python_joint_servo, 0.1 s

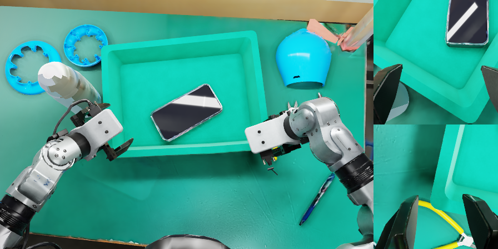R joints -75 -63 58 4 16 11 81, 277 -127 107, -13 34 -93, 94 33 -1, 42. L joints -51 100 -48 -21 -64 24 -22, 297 185 132, 53 -45 -72, -78 -58 -21, 81. Camera 156 2 865, 20 5 -98, 5 -100 -4
right.servo_j([-1.304, -1.096, 1.020, 0.078, 0.272, 0.192, 1.406])
right.gripper.move(0.042)
left.servo_j([-0.888, 1.742, -0.842, -0.367, -1.123, 0.412, -0.388])
left.gripper.move(0.081)

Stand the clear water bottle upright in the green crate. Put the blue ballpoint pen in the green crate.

right.servo_j([-1.324, -1.192, 1.085, 0.077, 0.313, 0.077, 1.387])
left.servo_j([-0.802, 1.850, -0.863, -0.414, -1.226, 0.242, -0.278])
left.gripper.move(0.082)
